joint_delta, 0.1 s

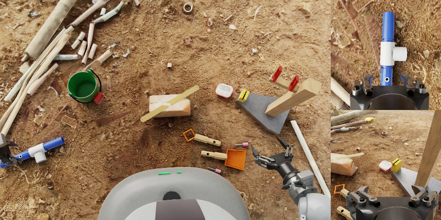R joints -107 76 57 115 8 -15 -34, 297 -336 231, 77 22 -60, 29 -96 1, 97. L joints 62 -26 -9 -59 9 0 55, 289 623 88, 5 -5 -100, -91 -42 -3, 62. Camera 148 25 1255, 26 0 -97, -2 -100 0

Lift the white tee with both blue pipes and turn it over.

L484496513520518487504499
